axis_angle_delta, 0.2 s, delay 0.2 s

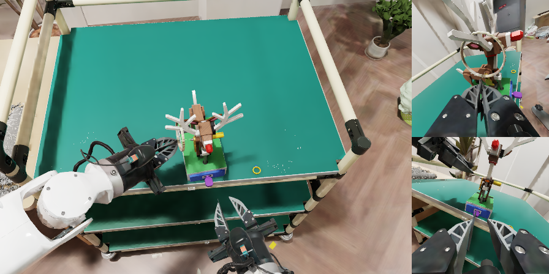R 410 -59 67, 93 25 -29, 32 -91 26, 30. L 529 44 134, 59 -71 -38, -81 -48 -35, 0. Camera 179 6 746, 51 -5 -86, -9 -100 1

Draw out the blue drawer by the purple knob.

right position: 1.5 1.0 -1.7; rotation: 0.53 0.62 -0.58 11.9; gripper: 3.0
left position: 2.6 -1.0 -3.7; rotation: -0.36 0.92 0.17 11.5
